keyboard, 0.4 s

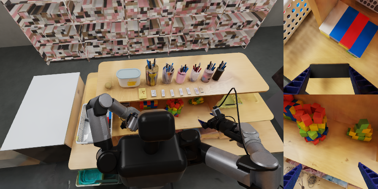R 420 948 462, -37 59 72, 89 0 46, 103. L -145 1101 496, -33 86 39, 76 0 65, 71. Camera 1151, -2 82 57, 100 2 0

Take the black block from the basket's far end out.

L> d2 f16 w1 x40
